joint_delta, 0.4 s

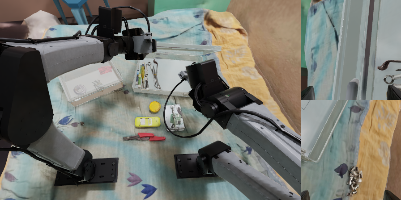R joints 20 50 32 -34 41 -27, 250 -237 185, 66 -46 -60, 23 -63 74, 61. L joints -18 98 66 -1 25 74, 440 -11 217, 59 -64 -49, -67 -4 -74, 61. Camera -34 -3 603, 49 -4 -87, -5 -100 1

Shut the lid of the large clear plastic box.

R496504489524505485501 L429430322664318557499
